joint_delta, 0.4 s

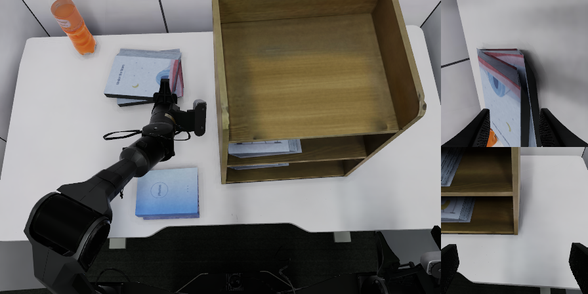R joints 2 0 -30 2 65 -2, 101 -300 259, 86 7 -50, 6 -100 -2, 99. L joints -28 107 -62 75 23 2, 451 163 115, 70 5 -71, -71 10 -70, 42. Camera 46 31 957, 32 1 -95, -3 -100 -2

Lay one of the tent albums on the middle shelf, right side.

L490601418561600403501
